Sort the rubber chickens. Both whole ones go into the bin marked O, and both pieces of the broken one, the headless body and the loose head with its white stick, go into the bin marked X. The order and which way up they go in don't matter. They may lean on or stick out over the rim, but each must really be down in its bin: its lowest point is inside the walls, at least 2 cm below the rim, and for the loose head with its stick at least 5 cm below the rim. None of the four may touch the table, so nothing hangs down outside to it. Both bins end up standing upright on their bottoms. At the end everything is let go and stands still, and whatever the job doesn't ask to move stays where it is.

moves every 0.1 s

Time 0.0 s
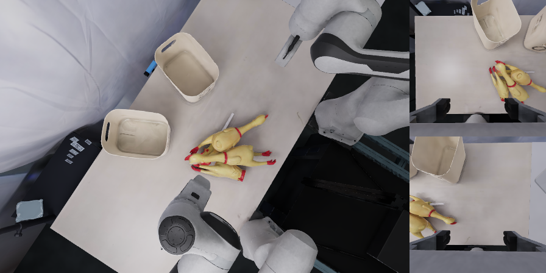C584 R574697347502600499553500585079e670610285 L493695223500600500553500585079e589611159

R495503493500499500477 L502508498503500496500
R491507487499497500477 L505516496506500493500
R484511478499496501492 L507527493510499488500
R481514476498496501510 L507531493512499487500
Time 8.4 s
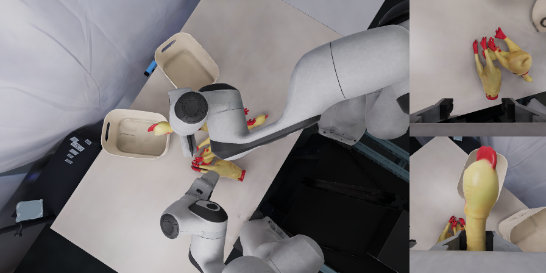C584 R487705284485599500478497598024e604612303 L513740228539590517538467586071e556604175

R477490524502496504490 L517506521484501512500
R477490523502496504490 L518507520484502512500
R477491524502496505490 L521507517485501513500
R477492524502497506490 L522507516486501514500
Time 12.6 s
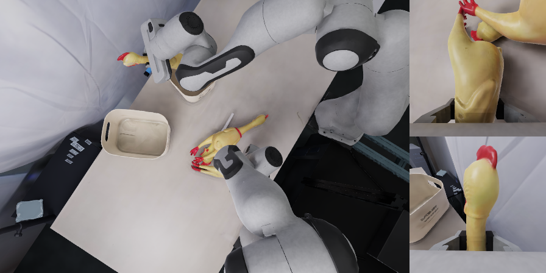C584 R452723344439579496474485595024e583636332 L539767241470592476537535586046e542614211

R500508500501500500532 L500492500
R500504500500500500532 L499484500500499500490
R501503501500500500531 L496472500501497500490
R501501501500499500511 L493467500501495499490
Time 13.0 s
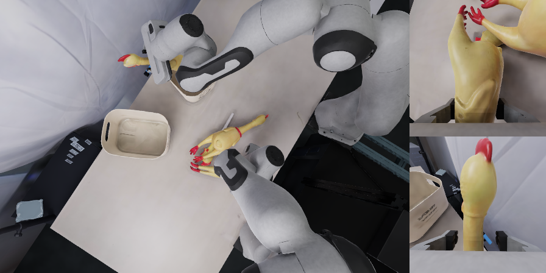C584 R452725344439579496474485595056e582637332 L539761242471592476535534587046e547610205

R505493500 L488466501501493498490
R510486499 L487467502501492498490
R520479496500499497500 L485469503501490498490
R527478493500499496500 L484470503501490497490
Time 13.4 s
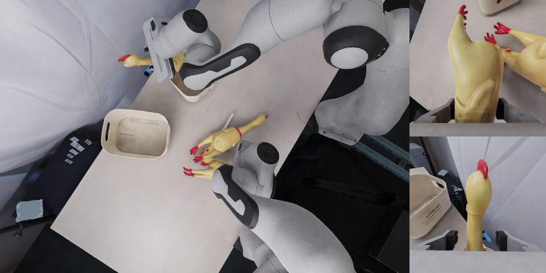C584 R457719344441580496473485595056e587631331 L532746243477594474523531592046e562605189

R531485489500498494500 L482471505502489497490
R533493486499497493500 L481472506502489497490
R533502483499497491500 L480473508502489497490
R532503483499497491500 L480474509502489497490
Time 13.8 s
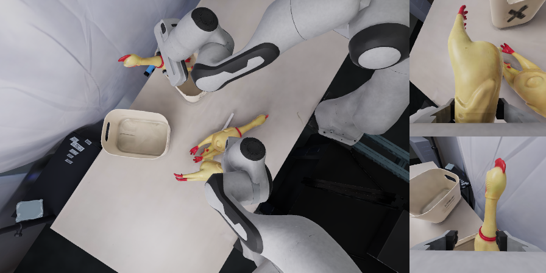C584 R470716338450586493468489594056e595622328 L524735246484595475508527596046e567604181

R531506482499497491500 L478475511503489497490
R530507481499497491500 L478475512503489497490
R530508482499497491500 L477477514504490496490
R530508482499497491500 L477478515504490496490
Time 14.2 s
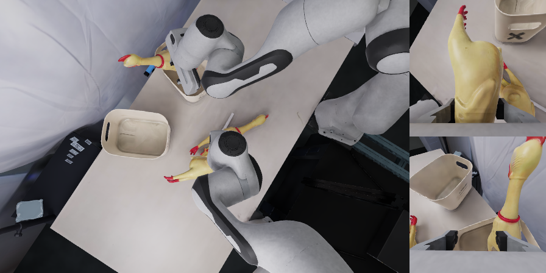C584 R480719332461591490463494593056e600618324 L516726250491597478495522597046e567604179

R530507482499497492500 L477480516504491496490
R530508482500497492500 L478481518504491496490
R530509482500496492500 L477483521505492496490
R530509481499497491500 L477484521505492496490
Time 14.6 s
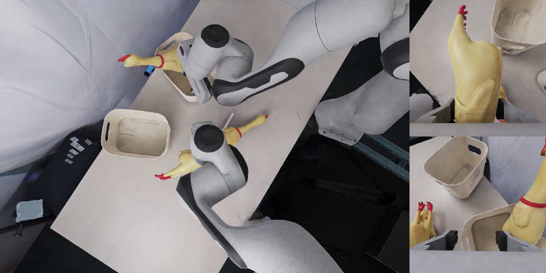C584 R493723323474596488457500590056e605614320 L506717259499599486481514597046e563604182

R529509482499497492500 L476486521505492496490
R529509482499497492500 L476486522505492496490
R529510481500497493500 L476487523506492496490
R529510481499497493500 L476489523506492495490
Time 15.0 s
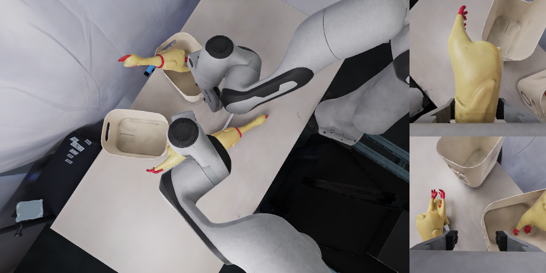C584 R505728316486598486454506588056e608611317 L496711268506600495470507595046e557604186

R528509481499498494500 L475490523506493495490
R529509482499497493500 L474491523506493495490
R528510482500497494500 L473492524507492495490
R528511481500497495500 L474494523507491494490
